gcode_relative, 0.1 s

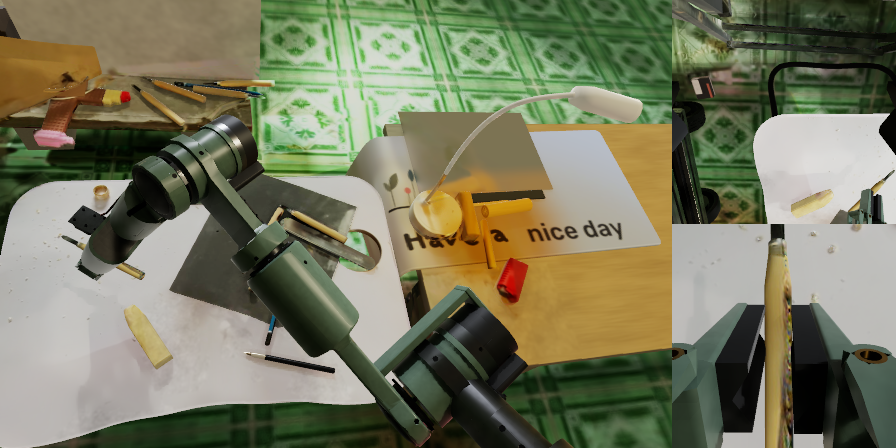R 580 98 57, 27 39 -88, 83 -56 1, 11. L 406 422 327, 1 -1 -100, 100 -1 1, 75. Camera 251 -90 703, 47 -22 -86, -16 -97 16

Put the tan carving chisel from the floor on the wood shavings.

T1 G91 G1 X1.3 Y1.2 Z-8.0 A0.2 B-0.1 C0.2 S0.0
